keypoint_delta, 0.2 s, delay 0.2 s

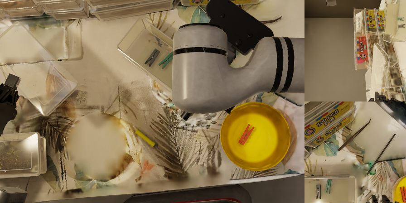R 32 772 130, 8 99 6, 79 -3 -62, 16. L -310 716 152, 38 3 92, -1 100 -3, 2. Camera 856, -10 98 15, 100 10 0

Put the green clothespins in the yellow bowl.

R464501532499499509503500499 L500500500500496500500505500
